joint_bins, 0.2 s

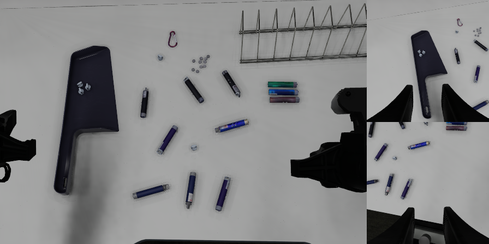R joints 36 61 -60 -1 66 30, 208 -165 280, 39 27 -88, 14 -96 -24, 27. L joints -7 49 -62 1 62 2, 238 278 353, 72 -5 -70, -14 -99 -7, 28. Camera 0 -18 863, 41 8 -91, 3 -100 -8

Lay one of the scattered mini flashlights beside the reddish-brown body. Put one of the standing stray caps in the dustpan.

139 172 104 131 129 146 69 122 170 100 129 126 125 69
